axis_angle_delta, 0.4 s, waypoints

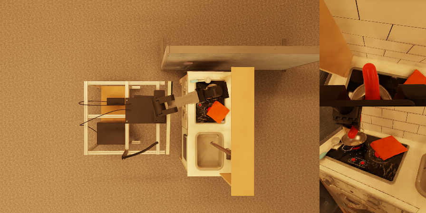R 346 85 67, 71 13 -70, 19 -98 1, 25. Camera -57 16 2009, 3 -1 -100, 100 0 3

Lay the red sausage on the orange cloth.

position: -0.2 -0.1 0.7; rotation: -0.26 0.97 0.00 0.3; gripper: 2.2
